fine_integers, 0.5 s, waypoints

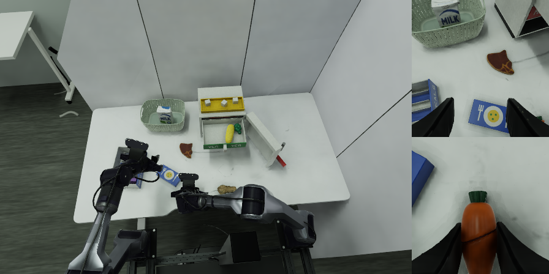R 196 99 15, 44 -4 -90, -9 -100 -1, 29. L 277 231 232, 62 -26 -74, -38 -92 0, 48. Camera -99 32 1038, 48 -1 -88, -7 -100 -2
19618,9882,1534,30424,-1440,7023,2922,27739,23081,23196,27524,-5508,10611,4775

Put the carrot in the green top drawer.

23437,8743,9749,30883,-717,6827,0,27760,23075,23188,27529,-5518,10605,4832
